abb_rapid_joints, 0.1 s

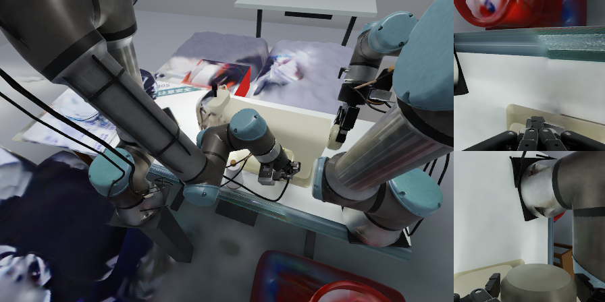R joints 77 -106 128 -74 -87 -88, 191 -261 163, -58 19 -79, -76 21 61, 87. L joints -8 -80 141 -178 -80 277, 116 -122 58, 12 -46 -88, 24 88 -42, 0. Camera -269 11 664, 62 10 -78, 10 -99 -5
T_ROB_R: MoveAbsJ [77.1,-106.0,128.1,-74.2,-86.9,-88.0], vmax, fine, tool0;
T_ROB_R: g_MoveTo 87.3;
T_ROB_L: MoveAbsJ [-7.7,-80.1,141.1,-177.5,-79.8,277.0], vmax, fine, tool0;
T_ROB_L: g_MoveTo 0.4;

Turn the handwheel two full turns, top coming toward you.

T_ROB_R: MoveAbsJ [76.7,-88.2,121.3,-62.8,-86.6,-89.0], vmax, fine, tool0;
T_ROB_R: g_MoveTo 86.0;
T_ROB_L: MoveAbsJ [-7.6,-80.3,141.0,-177.4,-79.5,277.0], vmax, fine, tool0;
T_ROB_L: g_MoveTo 0.3;
